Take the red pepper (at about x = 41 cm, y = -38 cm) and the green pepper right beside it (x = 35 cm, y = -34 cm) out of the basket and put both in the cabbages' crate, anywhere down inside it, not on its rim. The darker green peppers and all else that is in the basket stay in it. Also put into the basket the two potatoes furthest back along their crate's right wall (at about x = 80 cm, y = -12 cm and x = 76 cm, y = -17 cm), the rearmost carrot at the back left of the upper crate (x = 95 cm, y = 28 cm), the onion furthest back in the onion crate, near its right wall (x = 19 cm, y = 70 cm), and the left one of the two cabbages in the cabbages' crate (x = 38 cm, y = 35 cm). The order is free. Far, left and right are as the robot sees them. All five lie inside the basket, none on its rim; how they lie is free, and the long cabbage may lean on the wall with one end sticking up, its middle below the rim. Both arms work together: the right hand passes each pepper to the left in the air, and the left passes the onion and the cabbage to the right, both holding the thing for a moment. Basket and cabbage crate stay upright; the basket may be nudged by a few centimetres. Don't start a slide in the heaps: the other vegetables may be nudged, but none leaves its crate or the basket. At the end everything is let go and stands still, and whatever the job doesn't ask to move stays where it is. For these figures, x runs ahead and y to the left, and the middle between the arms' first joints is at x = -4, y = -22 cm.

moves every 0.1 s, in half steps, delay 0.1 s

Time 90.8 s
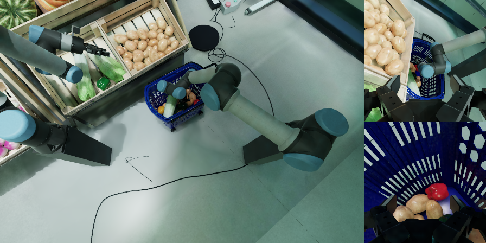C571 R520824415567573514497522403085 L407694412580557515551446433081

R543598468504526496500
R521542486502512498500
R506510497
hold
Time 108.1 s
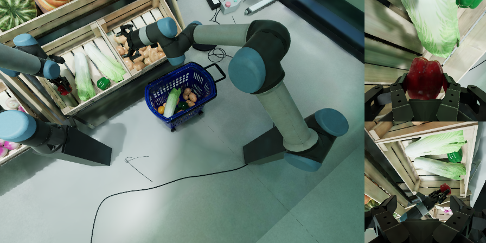C571 R425680410416552514523558422085 L335733380508596473593483467054

L497534492
L497534492
L495534492
L495528492
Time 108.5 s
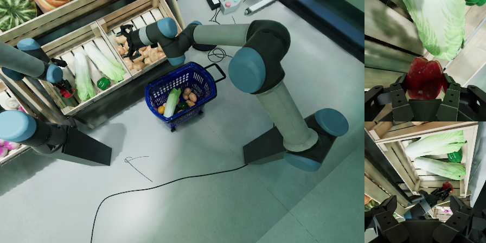C571 R425680410416552514523558422085 L334739380508596473593483467054

L495530492
L497530492
L495534490
L495534490
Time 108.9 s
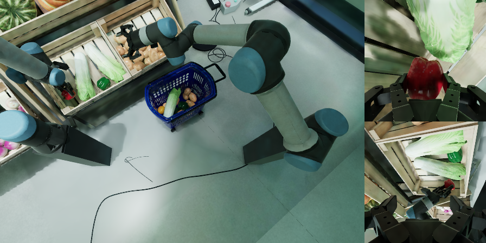C571 R425680410416552514523558422085 L334744379508596473593483467054

L495534490
L497534492
L497528492
L495530492
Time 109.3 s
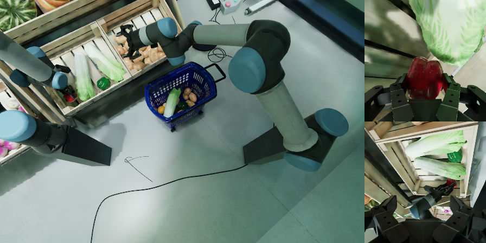C571 R425680410416552514523558422085 L333750378508596473593483467054

L495530490
L495530490
L497526492
L497524494
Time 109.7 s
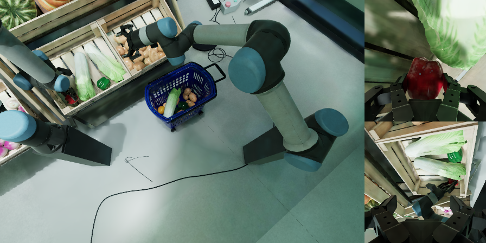C571 R425680410416552514523558422085 L333755377508596473593483467054

L497516494498500500518
L498506496500500500518
L500498500500500500518
L500496502500500500512
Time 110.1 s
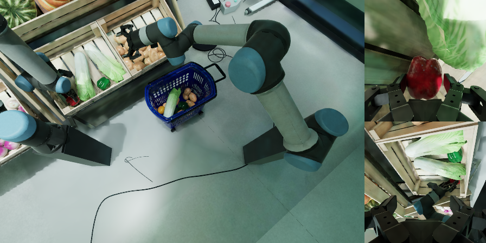C571 R425680410416552514523558422085 L332757376508596473593483467072

L503470508
L507444513
L512420519
L514416521
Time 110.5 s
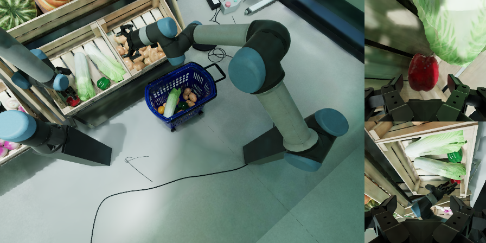C571 R425680410416552514523558422085 L333748377507596472593483467072

L512408521
L512404519
L505404490503498492500
L500406460503496484500
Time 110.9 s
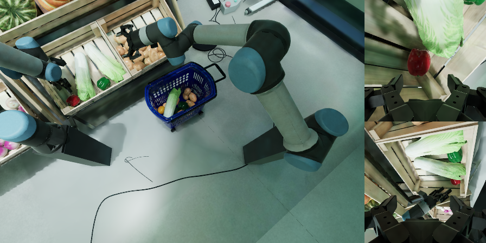C571 R425680410416552514523558422085 L335731379508596472593482467072

L494416428504494474500
L491426417505492469500
L490432407507492465500
L490432405505492467500
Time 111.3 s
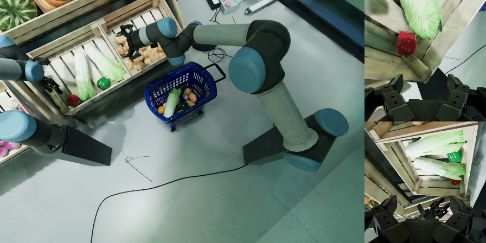C571 R425680410416552514523558422085 L333717365527593476589466470072

L490432405505492467500
L488434405505490467500
L488434405505490465500
L490432405505492467500
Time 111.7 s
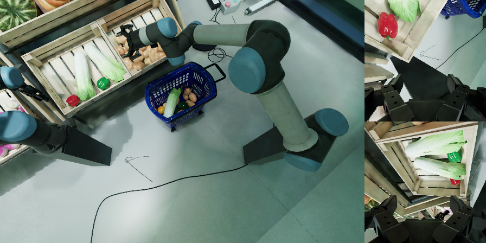C571 R425680410416552514523558422085 L331705347547586481582449474072

L491440417506494471500
L492446428506494475500
L494468460503496486500
L499484486501498494500
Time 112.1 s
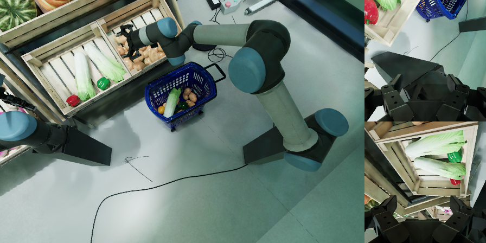C571 R425680410416552514523558422085 L329695333561578485574437475072

L500498504
hold
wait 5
L496502504
L485506515502494502500
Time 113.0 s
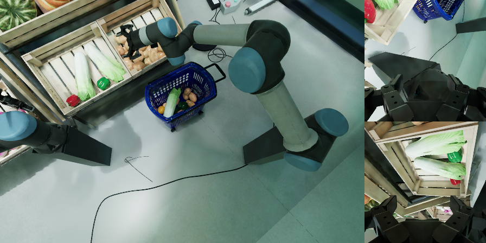C571 R425680410416552514523558422085 L329695334561578485574437475072

L471510531507486505500
L452516544511478509500
L435520554513474511500
L417526560513470513500
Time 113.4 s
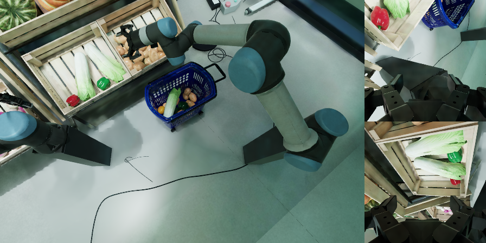C571 R425680410416552514523558422085 L322697341559581497579442480072

L401528561515464515500
L387532556516460517500
L374534547518458519500
L367536536516458519500
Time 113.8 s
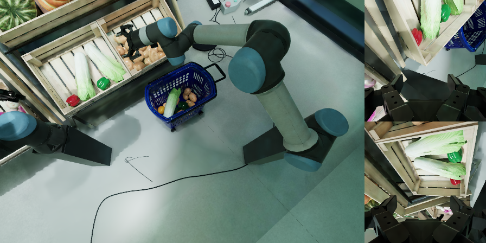C571 R425680410416552514523558422085 L302703352548586518587452495072

L363536522516458519500
L364536508514460519500
L371536495514462519500
L382534484512464519500
